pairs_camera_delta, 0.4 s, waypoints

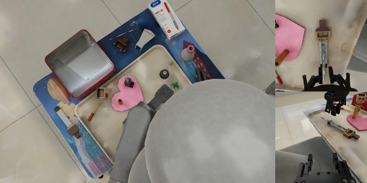R 187 145 1188, -93 21 31, -17 -97 15, 47. L 2 117 1168, 0 16 99, 77 63 -10, 15. Camera 1241, 0 -16 -99

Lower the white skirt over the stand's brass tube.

R: position x=+2 y=-30 z=-4 rotation rx=+0.1 ry=+4.3 rz=+0.9 grip=-5 | L: position x=+0 y=+1 z=+1 rotation rx=+4.9 ry=+1.9 rz=-2.3 grip=-1
